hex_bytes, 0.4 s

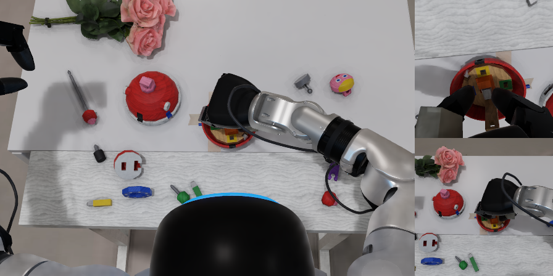R -3 779 318, 2 99 11, -99 1 13, 19, tips -8 64 126, -12 91 123, -48 36 55. L -276 537 297, 61 79 -3, 36 -24 90, 13, tips 16 75 122, 16 94 127, 51 47 52. Camera 845, -6 93 35, 100 6 0

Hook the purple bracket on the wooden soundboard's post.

8028087F97FC7F580ABB0800800800800800800800800800800800800800800800D77800800800800800800800800800
